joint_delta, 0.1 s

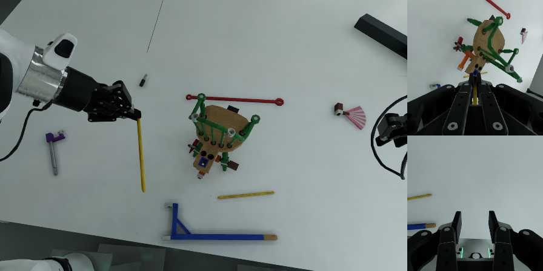R joints 9 -29 -6 -130 -4 103 3, 409 -383 311, 0 0 -100, 5 -100 0, 38. L joints 10 -39 -18 -144 -54 111 -4, 395 205 309, 17 -62 -76, 29 -71 64, 7. Camera 140 8 756, 45 5 -89, 14 -99 1

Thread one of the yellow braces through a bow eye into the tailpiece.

R500500500499500500500501 L468528546526455497622493
